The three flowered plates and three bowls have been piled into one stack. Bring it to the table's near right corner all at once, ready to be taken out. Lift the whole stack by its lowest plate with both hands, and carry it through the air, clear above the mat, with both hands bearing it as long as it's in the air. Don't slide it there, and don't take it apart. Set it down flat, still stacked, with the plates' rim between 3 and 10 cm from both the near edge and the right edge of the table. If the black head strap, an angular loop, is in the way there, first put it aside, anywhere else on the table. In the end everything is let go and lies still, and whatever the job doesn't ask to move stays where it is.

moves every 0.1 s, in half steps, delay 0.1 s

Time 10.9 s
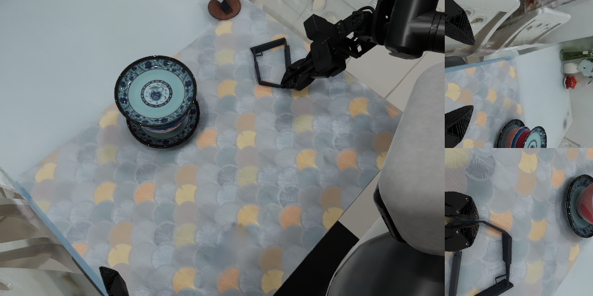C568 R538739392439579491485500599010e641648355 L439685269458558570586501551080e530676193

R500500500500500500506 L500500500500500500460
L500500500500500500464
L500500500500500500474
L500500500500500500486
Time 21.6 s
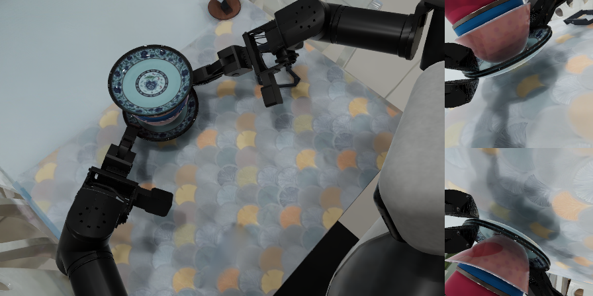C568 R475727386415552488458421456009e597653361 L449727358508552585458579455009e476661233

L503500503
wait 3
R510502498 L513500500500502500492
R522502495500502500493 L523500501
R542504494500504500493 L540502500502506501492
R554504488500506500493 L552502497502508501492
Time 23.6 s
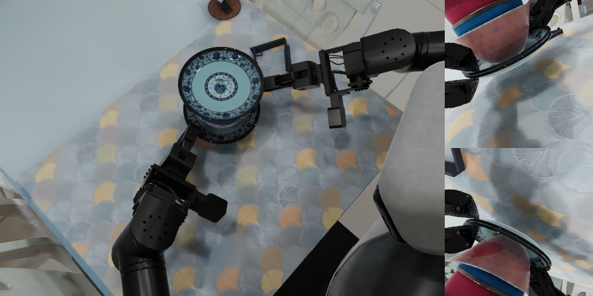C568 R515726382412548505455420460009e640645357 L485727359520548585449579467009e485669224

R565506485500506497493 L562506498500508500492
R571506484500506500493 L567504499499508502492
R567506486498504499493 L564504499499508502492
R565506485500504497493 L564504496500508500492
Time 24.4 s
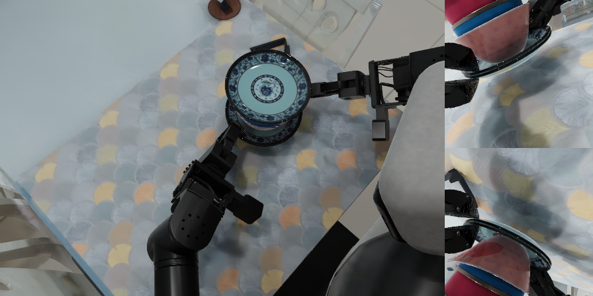C568 R541726380413548514451420465009e654630355 L508727359529548583446580472009e491673224

R567508483500504497493 L566506496500508500492
R568510482498504496493 L566508496498508499492
R572506483498506499493 L571504497500508500492
R567506483 L565504498499508502492
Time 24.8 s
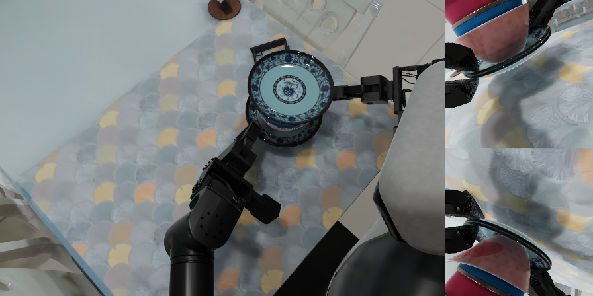C568 R554725379414547519449420468009e656622357 L520727360533548581445580475009e494674225

R569508480498504496493 L568506494497508500492
R572506483500506497493 L571504497500508500492
R568508482 L566504496500508500492
R568510482497504497493 L568508494498508499492
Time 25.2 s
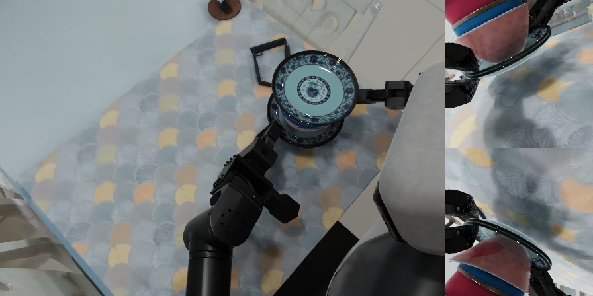C568 R567726377415547523448420470009e656616358 L532727360537548580443579478009e497675226

R571508484498506499493 L569506499500508500492e510502513
R565510482 L565508498499508502492e507502514
R551524483500502497493 L554522496497508500492
R537530487 L538530498
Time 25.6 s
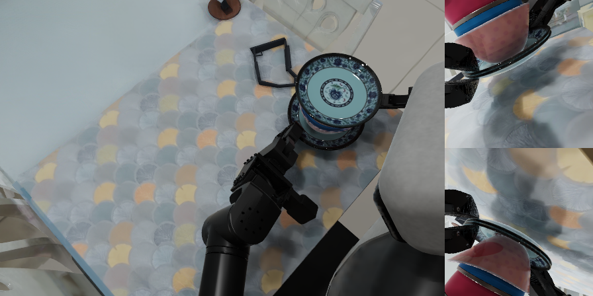C568 R579727375416548527446420473009e656614358 L544728360541548578442579481009e499676228

R530530489498502499493 L532532496
R523524491 L527526496500502500492
R515524492 L518524497e499498507
R508522491 L512524495e494496508
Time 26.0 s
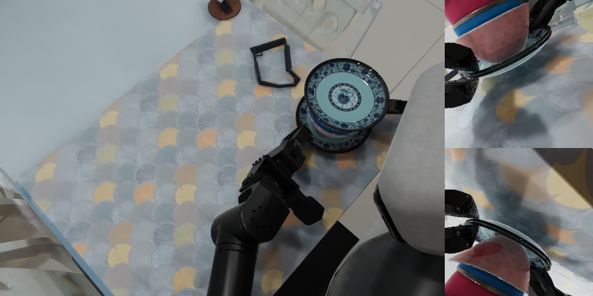C568 R584732375417548528445420474009e658618356 L548733360542548577442579482009e502677230

R504518493 L507520495
R501514493 L505516497
R501514496 L504514498
R500512497 L504514498
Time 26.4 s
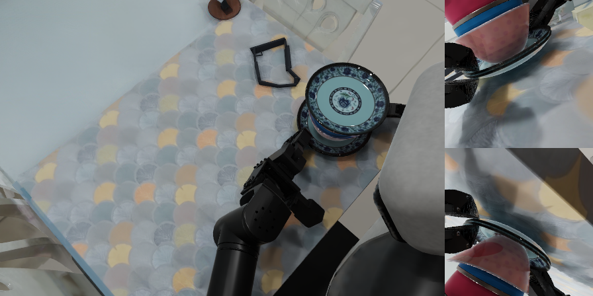C568 R585735374417548528445420475009e659621354 L549736360542548577442579482009e501676232

R500512497 L504514498
R501512496 L504514498
R500508494 L504510498
R498504496 L504504498e493496505
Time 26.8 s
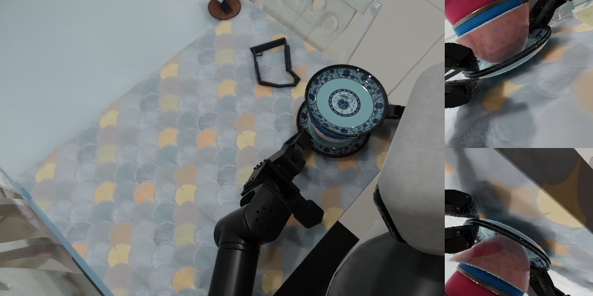C568 R585737374417548528445420475009e659623353 L549738360542548577442580482009e501676232

R500504494 L504504498e492496504
R501504493 L505504497
R501502493 L504504495
R501502493 L504504495
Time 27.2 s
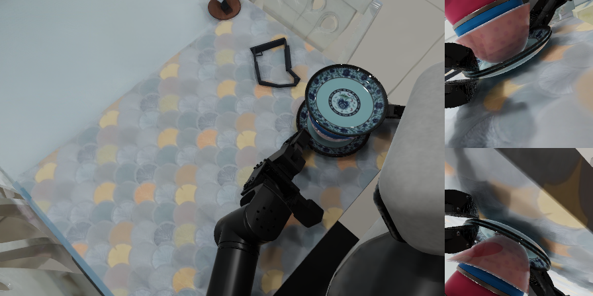C568 R585737375417548528445420474009e659623353 L549738360542548577442579482009e500676233

R500502494 L504504495
R500502494 L503504497
R500502494 L503502497
R500502494 L503502497
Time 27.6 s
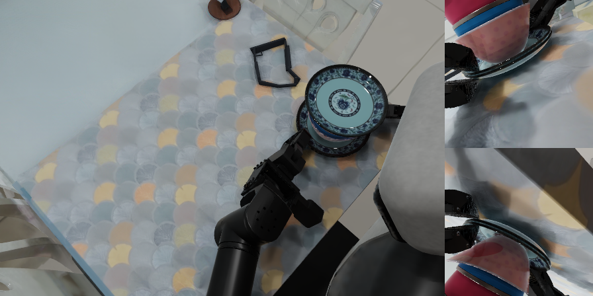C568 R585737375417548528445420474009e659623353 L549738360542548577442579482009e500676233

R500502494 L503502497
R500502494 L503502497
R500502494 L503502497
R500502494 L503502497
R500502494 L503502497
R500502494498500499514 L503502497500502500514
R500502494498500499514 L503502497500502500513
R501502496500500500512 L503504497498502499511
R506504500501500498505 L494508498499498502505
R506504500 L491508498
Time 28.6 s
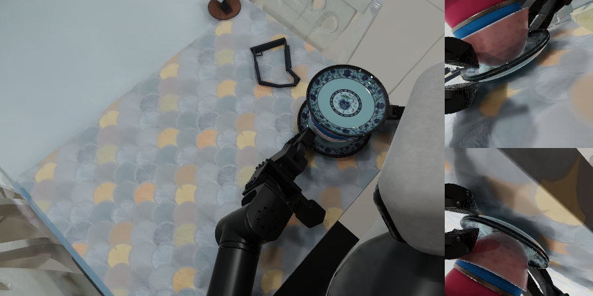C568 R584736374416547527446420474020e659623353 L551737360544547577443580483020e500676233

R506504500 L491508498
R507506501 L493508499
R506504500 L493506499
R506504500 L494506498
R506504500 L494506498
R506502502 L493506499
R508502506 L490504499
R515498504 L487500494
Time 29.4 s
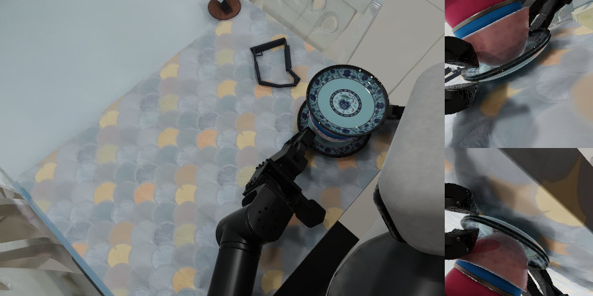C568 R584736374417548528446420473020e659623353 L550737360543547577443580483021e500676232

R518496500 L483498489
R528488492 L484488476
R534478487 L484480466
R540466484 L486462461e466490460
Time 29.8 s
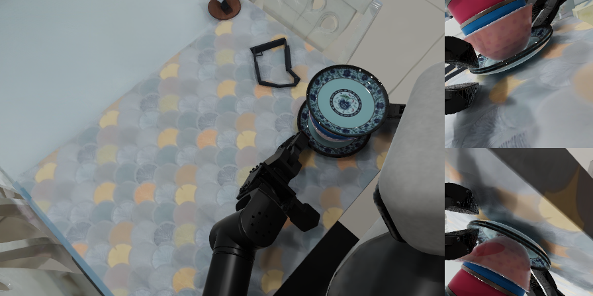C568 R589735374417548528445421474021e659620354 L546737357542549577442579482021e498675229

R541456482 L486448464e462486458
R533446483 L489434472
R524438484 L493426478
R510460488 L501446490
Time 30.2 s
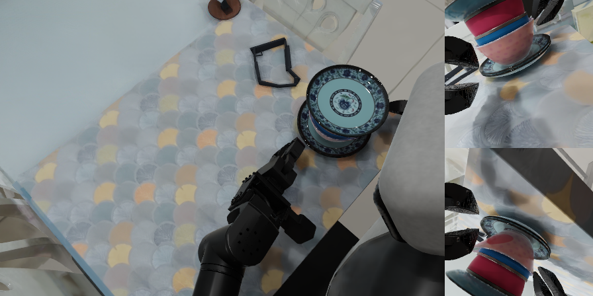C568 R597726372417548529445421474021e656612358 L542728349541549577442579481021e492673221

R501486493 L507474498
R497496497 L510490501
R496496499 L510490501
R496496499 L510490501
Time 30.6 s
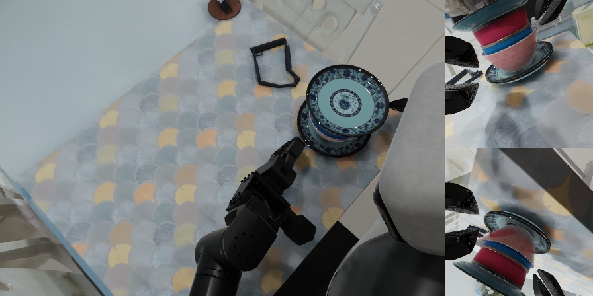C568 R598723371417549528444421474021e655608360 L541725349542549577442579482021e490672219

R496496499 L507492501
R496496499 L504496501
L502496501
hold
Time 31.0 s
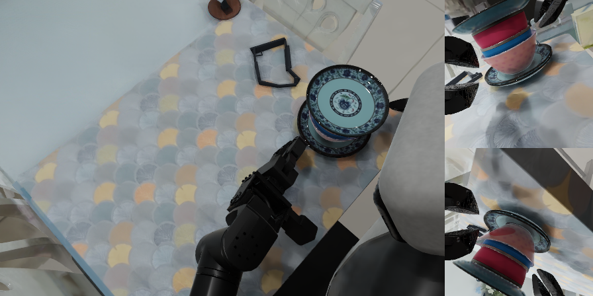C568 R598723371417548528445421474021e655608360 L542724349542548577442579482021e490672219

hold
hold
hold
hold
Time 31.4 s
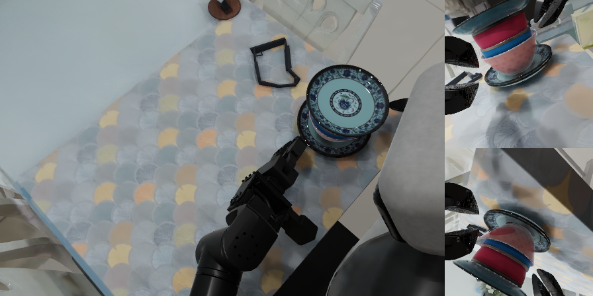C568 R598723371417548528445421474021e655608360 L542724349542548577442580482021e490672219

hold
hold
hold
hold
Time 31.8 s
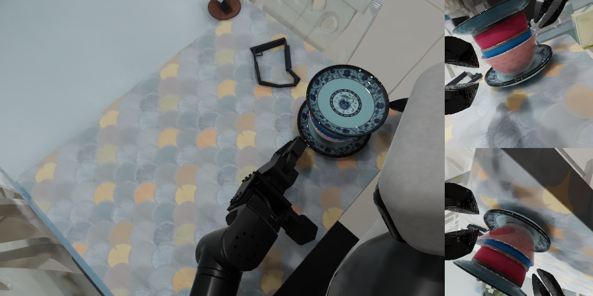C568 R597723371417548528445421474021e655608360 L542724349542548577442580482021e490672219

hold
hold
hold
hold
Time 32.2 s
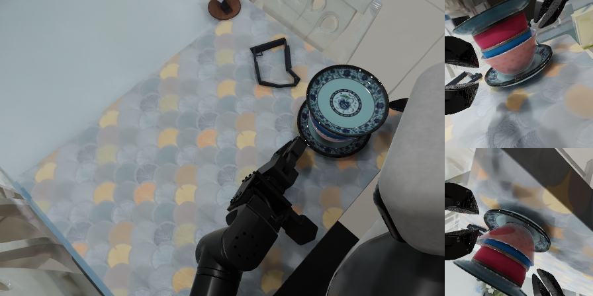C568 R597723371417548528445421474021e655608360 L542724349542548577442580482021e490672219

done
